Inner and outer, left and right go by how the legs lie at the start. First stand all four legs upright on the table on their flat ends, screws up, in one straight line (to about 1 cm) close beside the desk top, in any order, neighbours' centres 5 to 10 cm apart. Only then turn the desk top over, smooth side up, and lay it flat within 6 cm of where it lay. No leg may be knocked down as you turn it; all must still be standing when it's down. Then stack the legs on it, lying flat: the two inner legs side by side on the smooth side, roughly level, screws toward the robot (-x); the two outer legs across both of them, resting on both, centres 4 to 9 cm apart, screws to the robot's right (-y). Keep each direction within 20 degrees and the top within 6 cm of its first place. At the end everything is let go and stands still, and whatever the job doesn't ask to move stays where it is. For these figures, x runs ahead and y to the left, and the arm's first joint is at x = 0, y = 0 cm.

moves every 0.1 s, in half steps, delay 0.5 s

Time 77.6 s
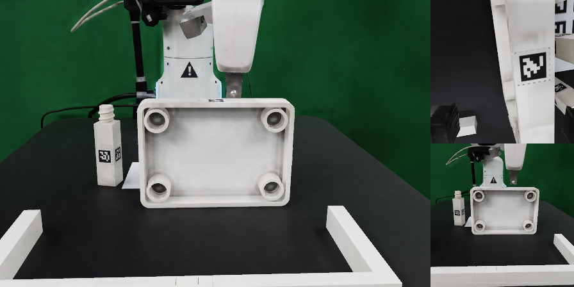C516 R507524394499600509503491600064e491398477

R491488520
R491488520
R492488519
R495490517
R498492510
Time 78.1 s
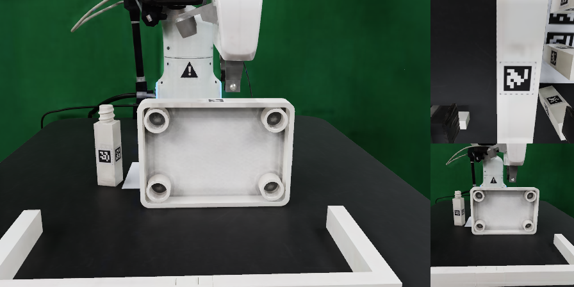C516 R506524397499600502494498600064e490396483

R500496503
hold
R502504496
R502506496
R502506496
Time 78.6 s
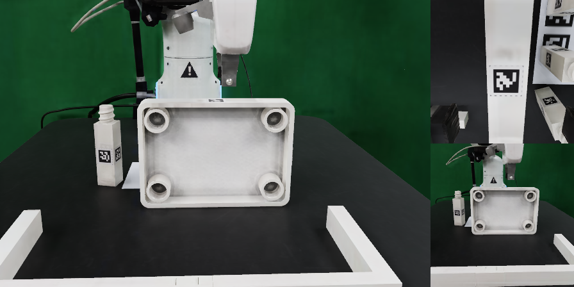C516 R504522399500600500495500600064e489395486

R501506494
R501506494
R501506494
R501506494
R501506494
R502518490
R503532487
R504550486
R505564483
R504570486
R504572486
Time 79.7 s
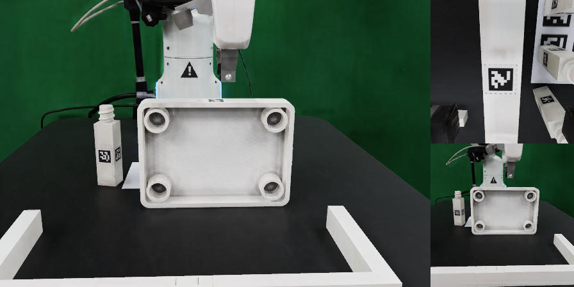C516 R504522400500600500495500600064e489395486

R504560489
R502548490
R502528490
R500512490
R500502490
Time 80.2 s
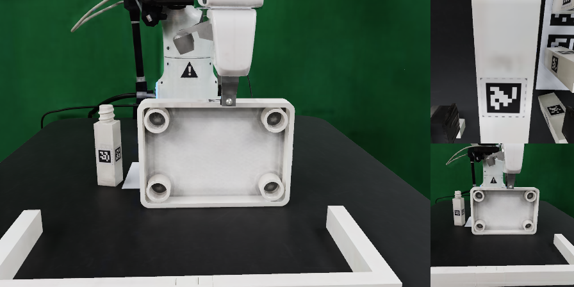C516 R505532399500600499495501600064e490397478

R501496492
R501496492
R501496494
R501498494
hold
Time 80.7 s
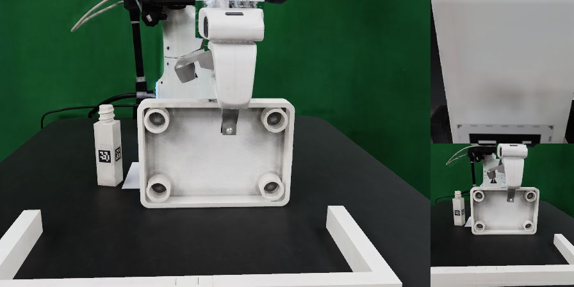C516 R505538399500600500495500600064e492400471

hold
hold
hold
hold
R501500502502500499460
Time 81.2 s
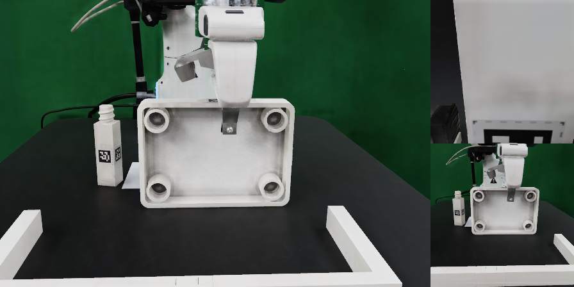C516 R505538398500600499495501600064e492400471

R500500500502500499460
R500500500502500499460
R500500500502500499470
R500500500500500500470
R498500501500500500470
R501500494507500499490
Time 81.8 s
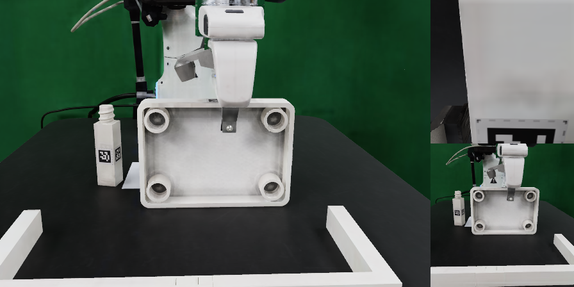C516 R505538398500600499495500600031e492400471

R501500489514500502490
R501500476526500500490
R502500465533498499490
R504504453540498499490
R506506444544496501490
